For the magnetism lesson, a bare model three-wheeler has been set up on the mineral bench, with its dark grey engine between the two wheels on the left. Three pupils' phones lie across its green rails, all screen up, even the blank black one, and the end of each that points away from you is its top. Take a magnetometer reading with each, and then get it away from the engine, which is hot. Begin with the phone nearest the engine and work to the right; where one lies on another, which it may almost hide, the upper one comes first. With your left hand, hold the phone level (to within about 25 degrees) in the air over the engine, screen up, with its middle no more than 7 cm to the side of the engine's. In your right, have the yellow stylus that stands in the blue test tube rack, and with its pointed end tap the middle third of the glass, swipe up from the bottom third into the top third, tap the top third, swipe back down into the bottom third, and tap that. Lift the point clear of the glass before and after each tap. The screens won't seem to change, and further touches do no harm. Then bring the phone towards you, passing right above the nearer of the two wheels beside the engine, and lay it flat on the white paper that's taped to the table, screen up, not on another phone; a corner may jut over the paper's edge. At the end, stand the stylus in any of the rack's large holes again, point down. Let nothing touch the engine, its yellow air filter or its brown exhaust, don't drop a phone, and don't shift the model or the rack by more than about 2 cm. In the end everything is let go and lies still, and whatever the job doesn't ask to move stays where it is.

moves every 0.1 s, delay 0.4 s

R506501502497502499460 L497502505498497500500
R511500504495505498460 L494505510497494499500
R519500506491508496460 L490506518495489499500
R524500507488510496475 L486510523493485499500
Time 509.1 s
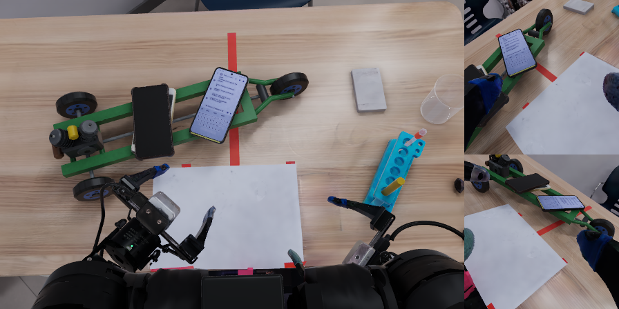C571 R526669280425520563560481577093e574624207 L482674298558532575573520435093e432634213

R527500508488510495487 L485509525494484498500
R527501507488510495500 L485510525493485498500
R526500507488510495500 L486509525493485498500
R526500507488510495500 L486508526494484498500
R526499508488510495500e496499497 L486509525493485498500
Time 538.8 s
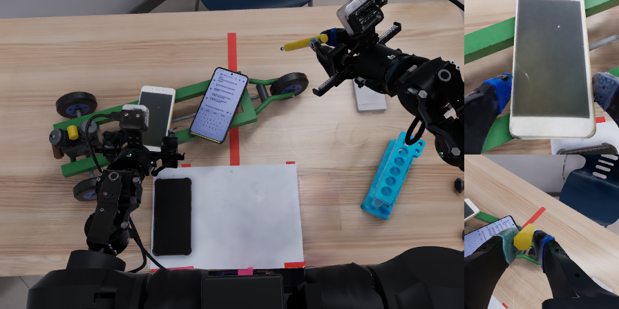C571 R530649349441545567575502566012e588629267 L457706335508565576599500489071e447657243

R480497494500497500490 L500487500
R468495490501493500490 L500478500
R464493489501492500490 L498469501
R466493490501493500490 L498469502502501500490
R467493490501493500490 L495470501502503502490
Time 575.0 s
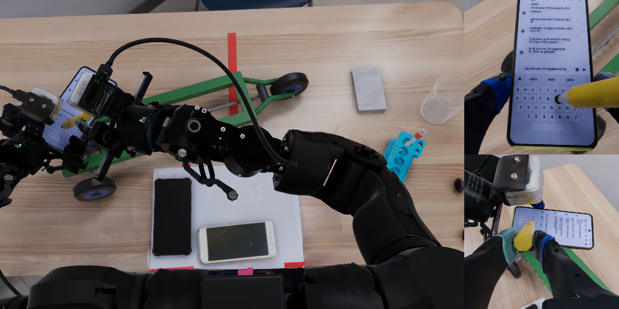C571 R441649317415543531535500594012e537640289 L427677329523564573588518457075e413621241

R506475496
R505474498
R503479503
R503493502
R501497502
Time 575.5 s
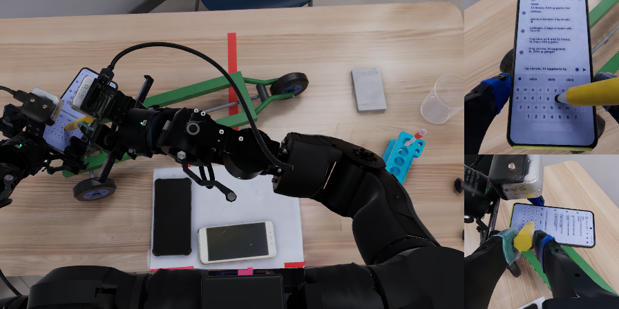C571 R442651317416544531535501594012e537640288 L428678329523564573588517456075e413621241

hold
hold
hold
R508497501 L499501492
R514495500 L499501485499501498490
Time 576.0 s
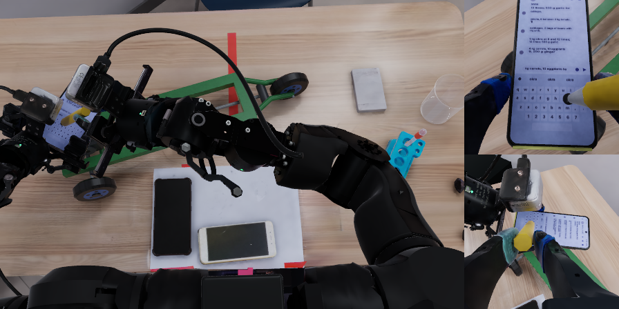C571 R443645317415544531534500594012e538638290 L427677329523564573588518457075e413620241

R523492501 L499504472497503497490
R529491500 L498506464496504496490
R533492501500502501490 L497509459495504496490
R533494500500503501490 L497511457494504497490
R534498500500504500490 L499514454492505498490
R534500502499506499490 L501511457494505497490
R533503503499507499490 L510511465496507496490
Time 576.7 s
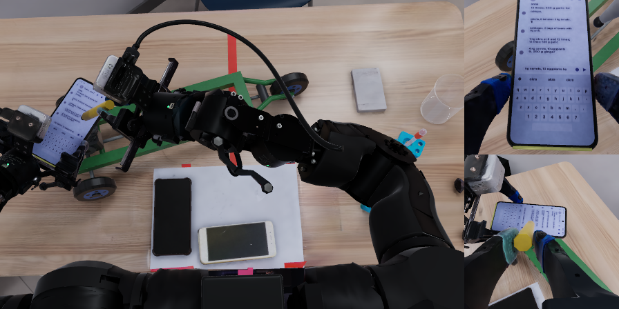C571 R452642318416544531535501594012e545638291 L427675322528561574589513456075e411609241

R533504504499507500490 L518513471496510496490
R534506504499507500490 L527515482498510497490
R534505504499508500490 L532517491498510498490
R533505504499508500490 L534515498499510498490
R532505504499507500490 L533513501500510499490
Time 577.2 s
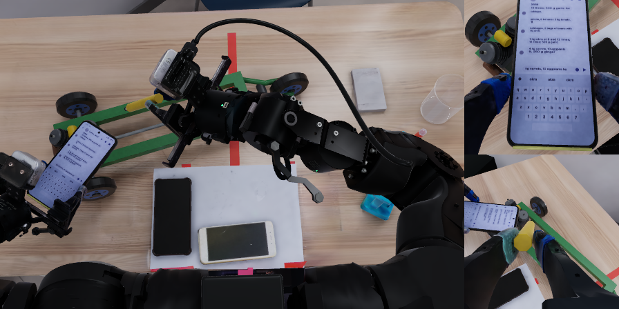C571 R471641320420545540544500590012e561639286 L429679303539563566584505446075e412595250

R533506504499507499490 L534513503501510499490
R534506504499508499490 L535511506502510498490
R533505504499508499490 L535511507501509498490
R533506504499508499490 L533512507501509498490
R534506503498508499490e518494477 L534513505501510498490
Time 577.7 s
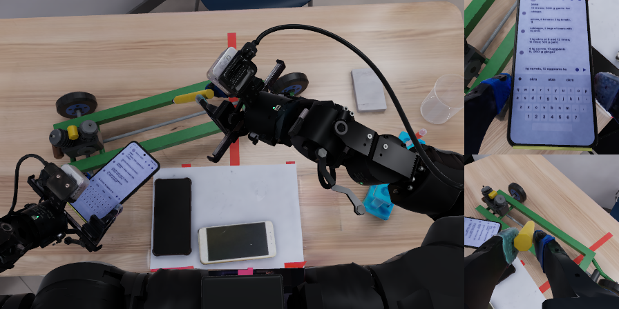C571 R488643323426546550556501583012e574638278 L445688299552566555572502430075e411609241

R534508501497508499490e517493476 L534513505500510499490
R533508499497507499490 L534513504500510499490
R533508498497507498490 L535513504500511499490
R533508497497507497490 L534514503499511499490
R533509496496507497490 L535514504500511499490e512519521
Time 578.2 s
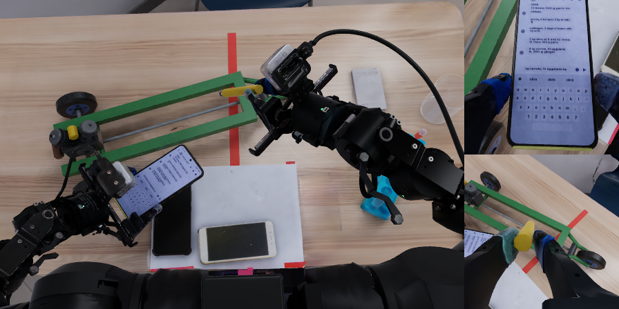C571 R504646326435548558567501574012e584634269 L460694301561564546559502419075e416626237

R533510494495507497490 L535514504500510499490e512516524
R533510492494507496490 L535514503500511499490
R532510490493507496490 L534515503500511499490
R532510489493507496490 L533517502500511499490
R532511487493507495490 L528522501499509499490e518511526
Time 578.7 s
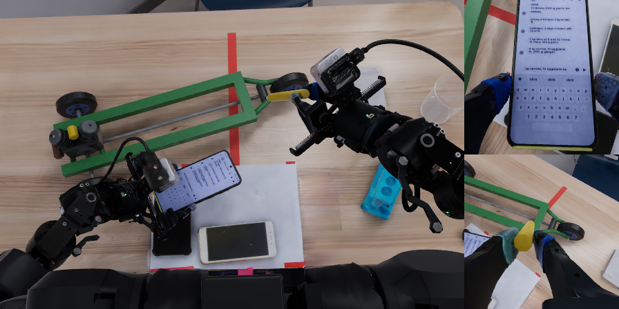C571 R523649325446554564577503563012e593623258 L478702304569564533541502409075e423640244

R531512485492507494490 L524527501499507499490e519509527
R530513483491506494490 L513533500499505500490
R529514481490506495490 L506536499
R528514480490506495490 L502523498
R527514479490506495490 L501509497
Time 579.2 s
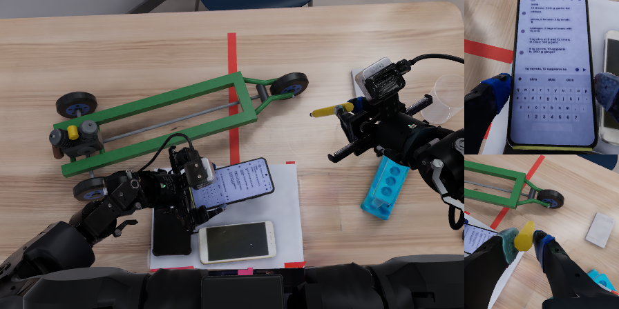C571 R540653321458564564585504552012e598604250 L493711306575563521525502403075e432647255

R527511481490506495490 L503501498
R527510482490506495490 L503501497e497496506
R516505491495503498490 L503501496e497496507
R515506492496503498490 L501500497
R517508490495504497490
